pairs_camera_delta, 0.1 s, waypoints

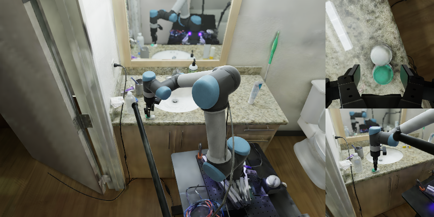R -81 24 1380, -1 72 69, -36 64 -68, 55. Camera 1015, 1 -73 -69

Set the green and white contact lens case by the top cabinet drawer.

position x=-2 y=+7 z=+4 rotation rx=+0.1 ry=-2.8 rz=-3.1 grip=+1
